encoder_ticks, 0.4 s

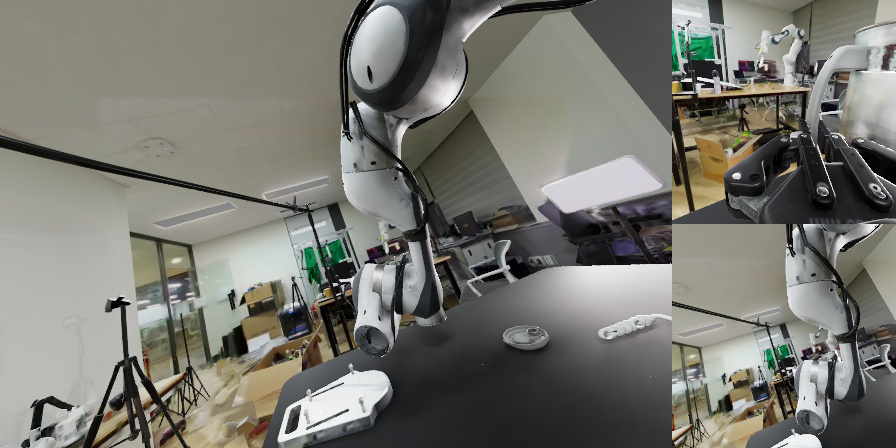R joints 44 62 -12 -89 -110 108 -23, 739 244 197, 91 -41 7, -41 -91 -1, 11. Camera 17 394 330, 98 -4 21, 3 -95 -32
2549,2753,1916,1039,795,3281,1784,11

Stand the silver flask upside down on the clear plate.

2555,2740,1910,1013,782,3284,1794,0
